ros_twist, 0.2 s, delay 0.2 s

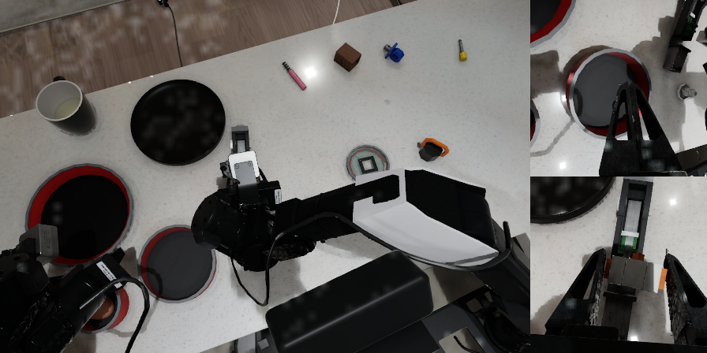R 394 -3 87, 79 -19 -59, -25 -97 -2, 43. L 334 226 162, 52 -41 -75, -4 -89 46, 0. Camera 186 51 718, 29 -13 -95, -41 -91 0

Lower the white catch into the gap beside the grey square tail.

right_twist: {linear: {x: -0.005, y: 0.020, z: -0.022}, angular: {x: 0.01, y: -0.01, z: 0.05}}
right_gripper: {position: 0.000}
left_twist: {linear: {x: 0.000, y: 0.000, z: 0.000}, angular: {x: 0.00, y: 0.00, z: 0.00}}
left_gripper: {position: 0.000}
